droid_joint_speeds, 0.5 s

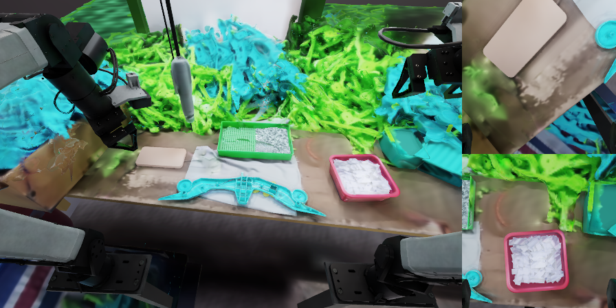R joints -14 78 98 -83 -6 -12, 280 -359 308, 46 0 -89, 0 -100 0, 98. L joints -3 79 76 -75 5 45, 265 281 194, 19 -9 -98, -74 -67 -8, 98. Camera -96 2 553, 64 3 -76, 4 -100 -1

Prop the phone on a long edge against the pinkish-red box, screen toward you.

[0.00, 0.00, 0.00, 0.00, 0.00, 0.00, 0.00, -0.10, 0.33, -0.06, 0.18, -0.05, 0.55, 0.00]
